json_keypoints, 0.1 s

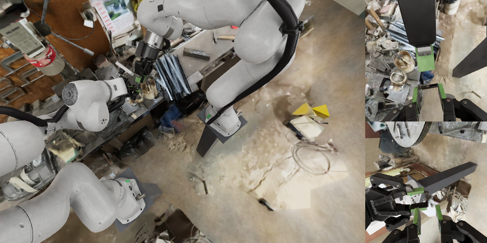R 319 -68 464, -25 75 -62, 19 -59 -79, 30. L 305 -18 439, 19 -58 -79, -95 -32 0, 35. Camera -186 79 1179, 27 -22 -94, -64 -77 0
{"right": {"points": [348.9, -157.8, 537.5, 314.6, -53.4, 483.3, 324.2, -82.5, 444.1]}, "left": {"points": [282.0, 51.5, 533.9, 278.8, -26.6, 438.7, 331.2, -8.9, 438.5]}}

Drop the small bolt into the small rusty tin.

{"right": {"points": [348.9, -157.7, 537.7, 314.5, -53.2, 483.5, 324.1, -82.4, 444.1]}, "left": {"points": [282.1, 51.0, 537.0, 283.8, -25.7, 442.0, 326.3, -11.5, 441.9]}}
